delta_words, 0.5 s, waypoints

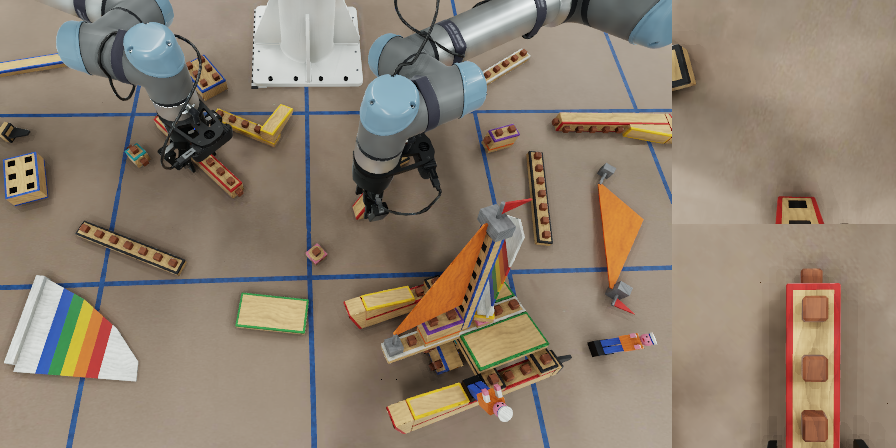R -250 798 503, 0 100 0, -68 0 -73, 54. L 95 770 393, 0 100 1, 26 1 -97, 53. Camera 816, 4 91 41, 100 -5 0

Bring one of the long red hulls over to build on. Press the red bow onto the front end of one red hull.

R left 1 close 54 L up 1 near 1 close 52
